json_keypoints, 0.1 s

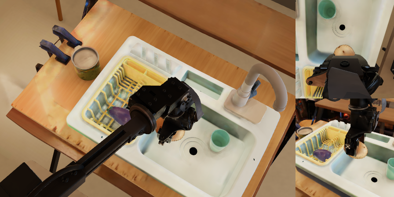R 290 -84 107, -1 -1 -100, -100 -8 1, 38. Camera 52 -165 790, 36 20 -91, 48 -87 0
{"arm": {"points": [290.9, -82.5, 227.1, 319.5, -81.6, 106.9, 261.1, -86.0, 107.3]}}

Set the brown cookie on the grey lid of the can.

{"arm": {"points": [290.3, -82.2, 231.8, 314.3, -81.9, 111.8, 266.7, -85.6, 111.8]}}
